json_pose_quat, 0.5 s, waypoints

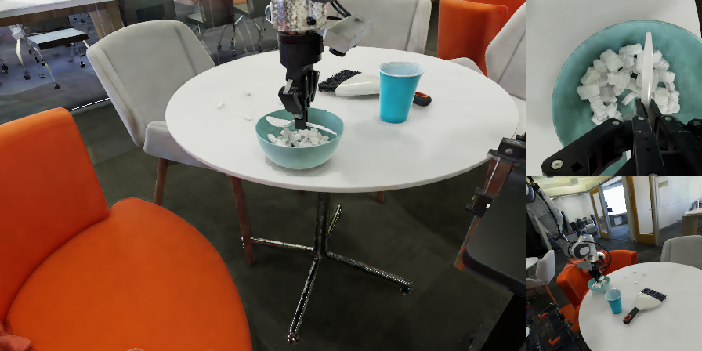R 534 135 78, -4 1 -100, -25 97 2, 7. Camera 175 601 372, 58 -57 -58, -73 -68 -7
{"arm": {"position": [0.534, 0.135, 0.078], "rotation": [0.018, 0.124, -0.992, -0.009], "gripper": 0.007}}

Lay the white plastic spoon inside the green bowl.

{"arm": {"position": [0.538, 0.135, 0.064], "rotation": [0.006, 0.114, -0.994, -0.003], "gripper": 0.030}}
